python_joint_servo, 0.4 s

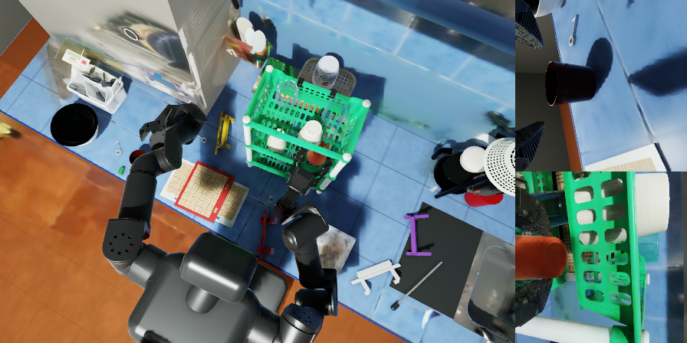R joints -20 -15 28 -131 -49 50 -65, 556 -93 355, 97 -8 -25, -9 -100 -2, 57. L joints -77 27 -143 -39 30 70 -83, 315 545 90, -66 37 -65, -49 -87 0, 92. Camera 124 -81 1435, 24 12 -96, 46 -89 0
right.servo_j([-0.358, -0.260, 0.497, -2.286, -0.848, 0.875, -1.140])
right.gripper.move(0.057)
left.servo_j([-1.349, 0.472, -2.504, -0.676, 0.529, 1.220, -1.448])
left.gripper.move(0.092)

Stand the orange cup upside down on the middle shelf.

right.servo_j([-0.321, -0.321, 0.574, -2.165, -0.751, 0.700, -1.042])
right.gripper.move(0.017)
